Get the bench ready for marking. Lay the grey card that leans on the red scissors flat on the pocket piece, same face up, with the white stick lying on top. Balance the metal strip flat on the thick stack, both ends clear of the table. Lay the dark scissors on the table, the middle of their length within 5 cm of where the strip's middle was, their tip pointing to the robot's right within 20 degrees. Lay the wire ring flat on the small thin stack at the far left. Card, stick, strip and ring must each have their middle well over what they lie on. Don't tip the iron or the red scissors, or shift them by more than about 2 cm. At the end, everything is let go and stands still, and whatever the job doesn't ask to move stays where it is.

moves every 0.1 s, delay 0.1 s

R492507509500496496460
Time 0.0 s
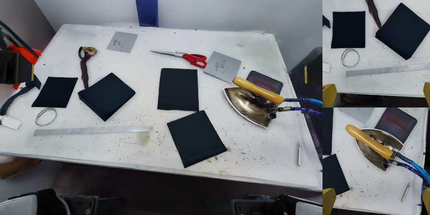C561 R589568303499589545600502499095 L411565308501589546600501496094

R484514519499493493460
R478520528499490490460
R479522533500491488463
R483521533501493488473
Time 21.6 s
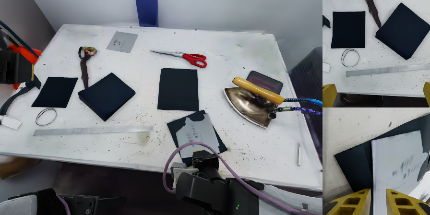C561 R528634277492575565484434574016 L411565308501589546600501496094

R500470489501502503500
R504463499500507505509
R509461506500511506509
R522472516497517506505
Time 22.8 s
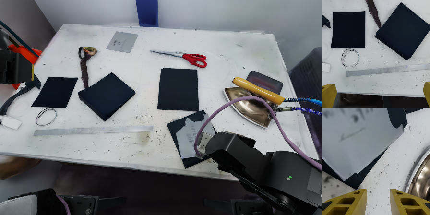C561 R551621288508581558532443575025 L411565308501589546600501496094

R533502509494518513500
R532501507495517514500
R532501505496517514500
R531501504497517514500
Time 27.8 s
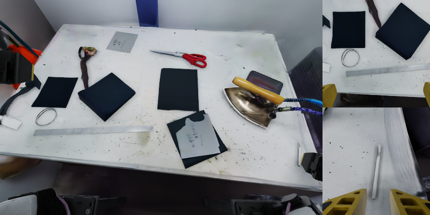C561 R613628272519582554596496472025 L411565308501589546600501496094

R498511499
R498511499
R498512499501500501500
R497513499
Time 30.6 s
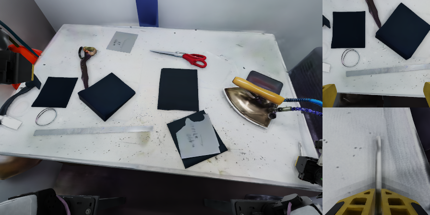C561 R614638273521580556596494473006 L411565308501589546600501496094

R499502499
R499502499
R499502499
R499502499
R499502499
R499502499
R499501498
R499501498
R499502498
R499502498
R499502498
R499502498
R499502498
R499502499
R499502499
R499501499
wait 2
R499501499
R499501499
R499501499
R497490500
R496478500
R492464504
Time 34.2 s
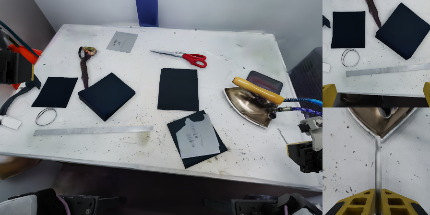C561 R592621282487584553596498527006 L411565308501589546600501496094

R461480527509472500500
R460481526509474500500
R458483526510476501500
R465483524510481501500
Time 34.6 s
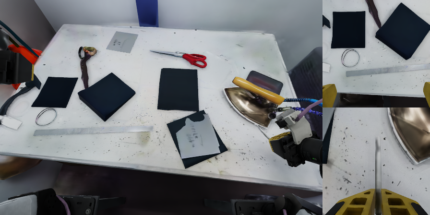C561 R578620286472584546585500553006 L411565308501589546600501496094

R466485525511485501500
R464486526511487501500
R459487526511486501500
R472488523509491501500
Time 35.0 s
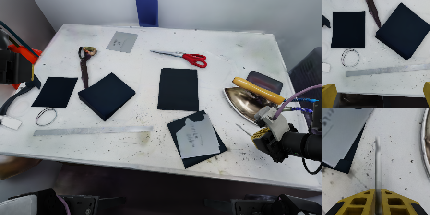C561 R566620289463584541573499568006 L411565308501589546600501496094

R472491521509494502500
R468493520509495502500
R457495519509493502500
R469495517508496503500
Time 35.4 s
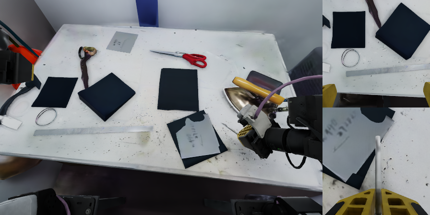C561 R555622291460584537565498576006 L411565308501589546600501496094

R470497516508499503500
R466497516508500503500
R458499514508497504500
R458500514508498504500
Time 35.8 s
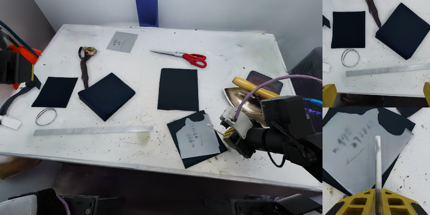C561 R545625291459584534561498579006 L411565308501589546600501496094

R462500516508499505500
R470496517509500505500
R477497517508501506500
R481499516508501506500
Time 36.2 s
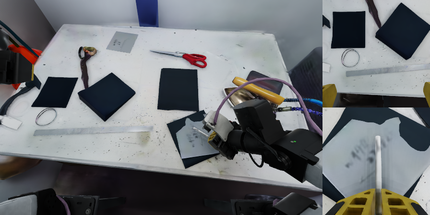C561 R538628291459585534560497580006 L411565308501589546600501496094

R483503513508500506500
R484504512508499506500
R486499513508500506500
R486496514508499507500
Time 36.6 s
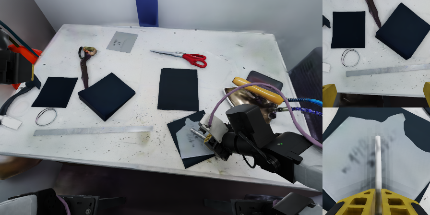C561 R537633291460585534560497580006 L411565308501589546600501496094

R487494514508499507500
R488496512507499506500
R489497511507499506500
R489496511507499506500
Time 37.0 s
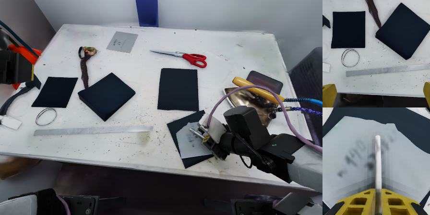C561 R536636292459584536561496579006 L411565308501589546600501496094

R490496509506498505500
R490495509506498505517
R491495507505498504517
R491494506505498504511
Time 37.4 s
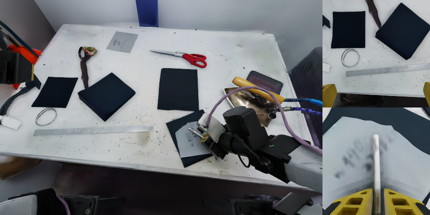C561 R535636293459583537561495579022 L411565308501589546600501496094

R491493506504498504500
R491493506504498504500
R491493506504498504500
R492493505504498504500
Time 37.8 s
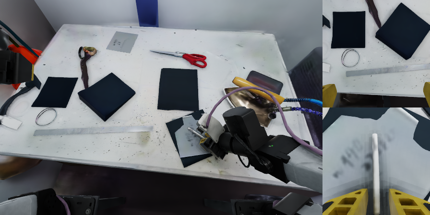C561 R535636294458583538561495579023 L411565308501589546600501496094

R493494504503498504500
R495495503502499503500
R496497502
R498498501
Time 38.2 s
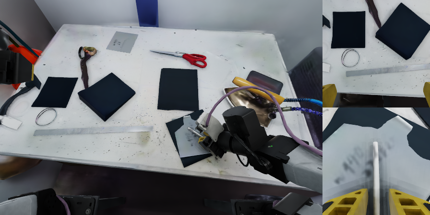C561 R533635295456580540561494579023 L411565308501589546600501496094

hold
hold
hold
hold
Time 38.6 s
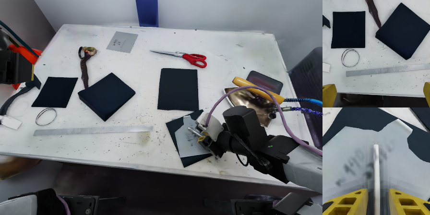C561 R533635295455580540560494580023 L411565308501589546600501496094

R506490495 L495514502498498500460
R511480490 L489528505495497500460
R511481490 L490527504496497500460
R513481490499500499540 L487528507496496500470
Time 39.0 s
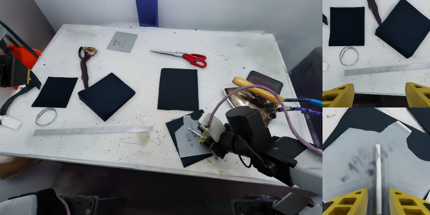C561 R534631294454579541560494580023 L410570308502591542600500497050

R516485490497499498540 L484531510497495500480
R518480491498499498540 L481539511495494500494
R512481495499499498534 L485531509496495500500
R514478496499498498524 L485530510496496501500
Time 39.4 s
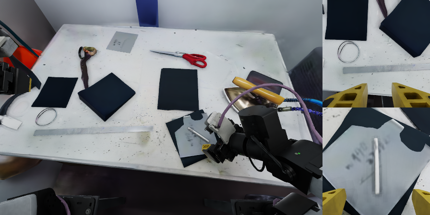C561 R538625291454579541561494579088 L406582309501593536600498502025

R519476495498498498508 L484531511497495501500
R525470496 L481540510495494501500
R517475495 L484532508495495501500
R516476493499496499500 L484532508496495501500
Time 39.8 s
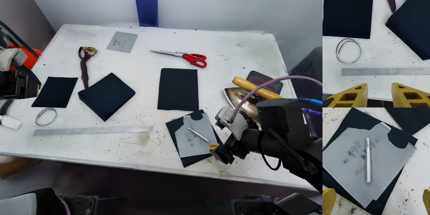C561 R544619292455579542563494578094 L403591311500595532600498505025

R519476491497496498500 L483532509496494501500
R524469493498497499500 L481541508494493500500
R517474494499497499500 L485533506495494500500
R512479491499495499500 L485533506495494500500
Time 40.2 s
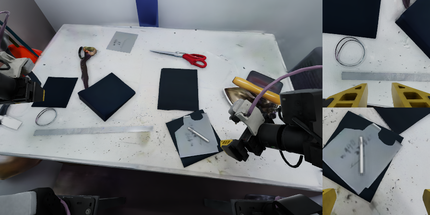C561 R551609293456578543564494577094 L399603313499597525599498510025

R510485489497495499500 L485529506496495501500
R510483491498496499500 L485530506496494501500
R510483494499497500500 L487530503495495500500
R506487493499497500500 L490523501496495500500
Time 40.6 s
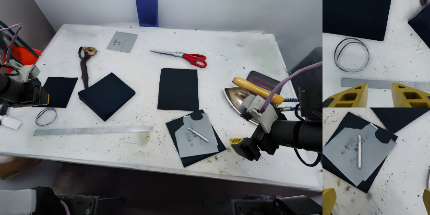C561 R554606291455579542562494578094 L396611315498598521599499513025

R503492493498497500500 L491518501497496501500
R501494494499497500500 L492517500497496501500
R500495496 L492517499496496500500
R501495497 L492517498496496500500
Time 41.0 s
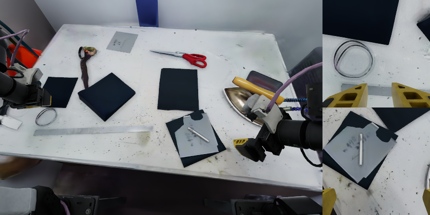C561 R555605290455580540561495579094 L394614317498598521599499515025

R501494498 L493516497496496500500
R501494498 L494514497496496500500
R500495498 L494515496496496500500
R500497499 L495513496496497500500
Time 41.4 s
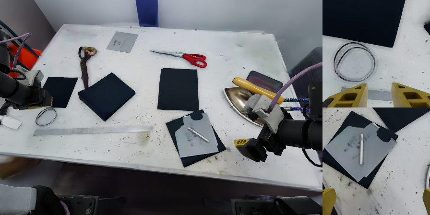C561 R555604290454579540560495580094 L393617318497598519599499516025

L495511495497497500500
L496508495497497500500
L497507494497497500500
L498507494497498500500
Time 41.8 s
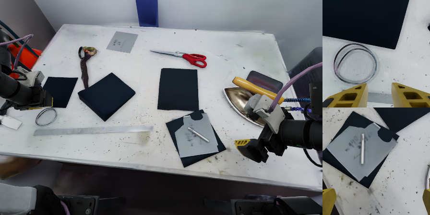C561 R555604290454580539560495580094 L392618318497598519599500517025

L498507494497498499500
L498507495497498499500
L498505497
L500502498
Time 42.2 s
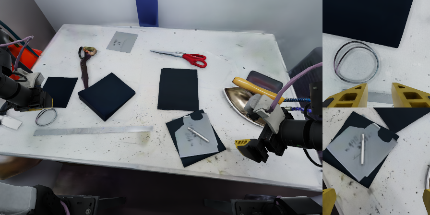C561 R555604290454580539560495580094 L391620317497599517598500519025

hold
hold
hold
hold
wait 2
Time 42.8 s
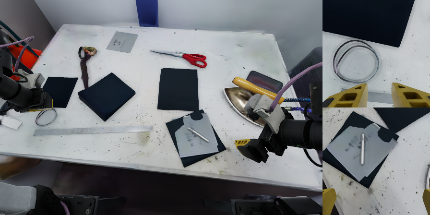C561 R555604290454580539560495580094 L392620317497599516598500519025

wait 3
L500502501
L500505501
L500506501
L499509502
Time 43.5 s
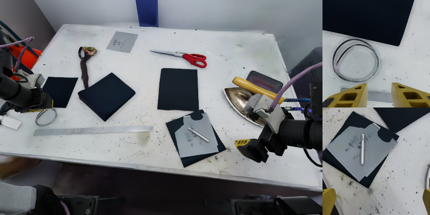C561 R555604290454580539560495580094 L392620316498599515598499519025

L499511503
L499510503
L499511503
L499510504
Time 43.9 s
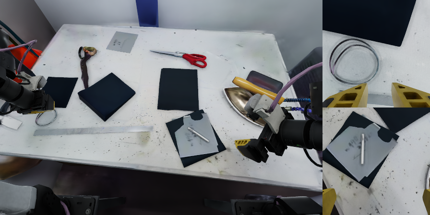C561 R555604290454580539560495580094 L392623316498599515598499519025

L498509504
L498510504
L498511504
L499510503
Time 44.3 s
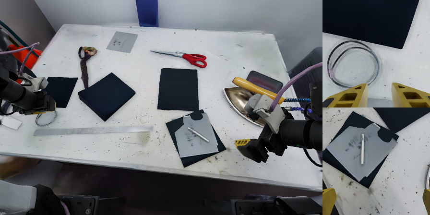C561 R555604290454580539560495580094 L392625317498599515598499519025

L499510503
L499510503
L498510503
L499511503
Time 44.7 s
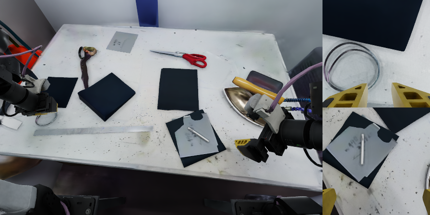C561 R555604290454579540560495580094 L392627317498599515598499519025

L499511503
L498510503
L498510503
L498510504
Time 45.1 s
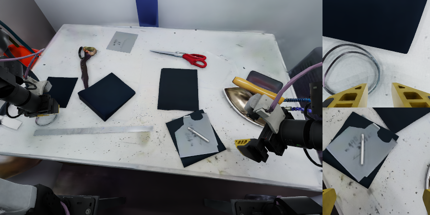C561 R555604290454579540560495580094 L391630317498599515598499519025

L499509503
L499510503
L499510502
L499511502
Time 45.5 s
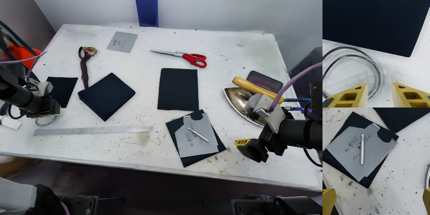C561 R555604290454579540560495580094 L391632317498599515598499519025

L499510502
L499510502
L499509503
L499509502
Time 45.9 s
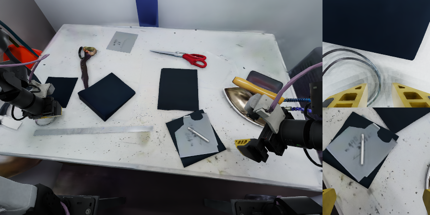C561 R555604290454579540560495580094 L391634317498599515598499519025

L499509502
L499510502
L500500500500500500500
hold
L500499500
hold
L500497500
L500496500
L500496500
L500496500500500500480
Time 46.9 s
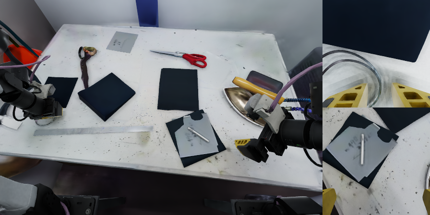C561 R555604290454579540560495580094 L391635317498599515598499519025

L500496501501500500480
L500496502501500500492
L500497502
L500497502
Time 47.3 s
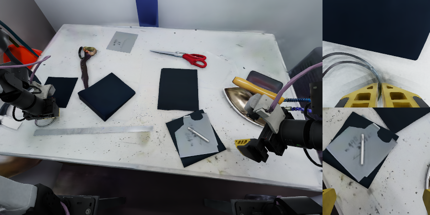C561 R555604290454579540560495580094 L391635316497599514598500519004

L500497502
L500497502
L500497502
L500497502
L500497502
L500497502
L500497503
L500497503
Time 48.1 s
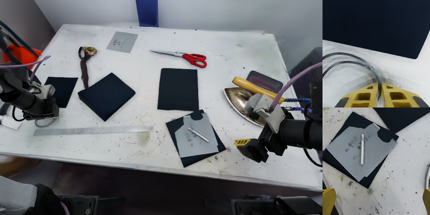C561 R555604290454579540560495580094 L391635316497599514598500519004

L499498502
hold
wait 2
L501490498
L502479496
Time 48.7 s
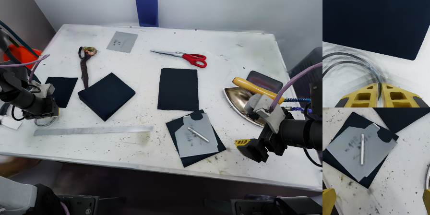C561 R555604290454579540560495580094 L391634317498599515598500519004

L502467498
L502460501500499500500
L502471509498492500500
L503485514497485499500
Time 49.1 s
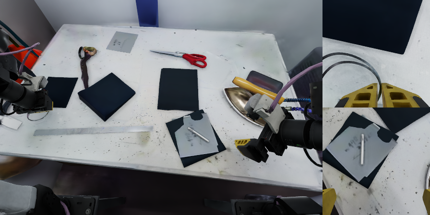C561 R555604290454579540560495580094 L390621319496598519598500521004

L502500523495479499500
L501512530494476499500
L498518535493474499500
L496518536494472500500
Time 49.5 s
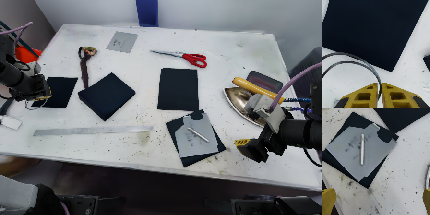C561 R555603290454579540560495580094 L391618331494598519591498540004

L495515537494472501500
L495514537495472501500
L496516532494473501500
L496519526493474501500
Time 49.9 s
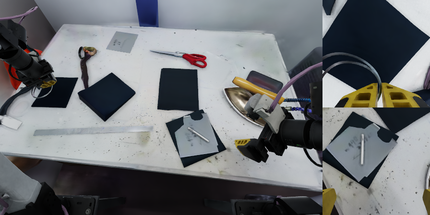C561 R555603290454579540560495580094 L390618346490598518578496563004

L497523515492478501500
L498526508492482501500
L499530501492488501500
L499532501492492502500
